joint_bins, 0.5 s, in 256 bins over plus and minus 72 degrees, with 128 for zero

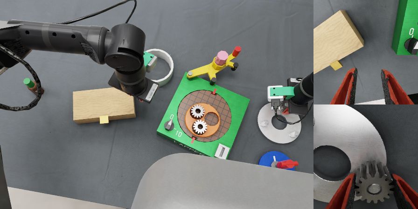R joints 20 137 -87 -17 -77 -37, 462 -304 32, 0 0 -100, 100 1 0, 42. L joints -37 148 -59 6 88 -70, 373 159 178, -1 -1 -100, -31 -95 1, 27. Camera 160 73 787, 31 4 -95, 13 -99 0

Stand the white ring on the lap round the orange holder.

131 126 131 130 126 129 72 132 131 115 132 127 107 72
